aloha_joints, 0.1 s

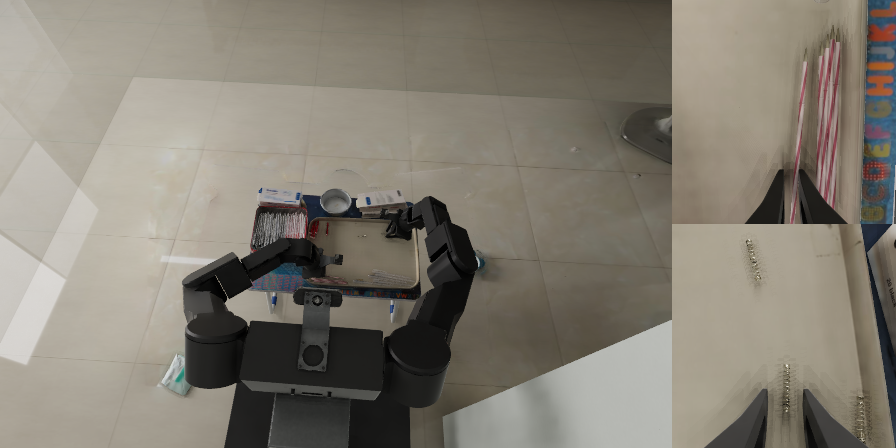R joints -61 23 60 -30 -5 73 2, 553 -203 12, 4 51 -86, 100 -9 -1, 22. L joints 40 -24 -62 87 44 -37 -68, 376 25 12, 1 -35 -94, -100 -2 -1, 9. Camera -180 -43 1248, 52 2 -85, 7 -100 1
[0.697, -0.420, -1.090, 1.520, 0.775, -0.639, -1.190, 0.09, -1.066, 0.394, 1.043, -0.528, -0.089, 1.281, 0.027, 0.22]

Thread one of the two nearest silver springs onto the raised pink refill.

[0.695, -0.425, -1.093, 1.524, 0.773, -0.636, -1.199, 0.08, -1.063, 0.386, 1.042, -0.532, -0.095, 1.279, 0.059, 0.22]
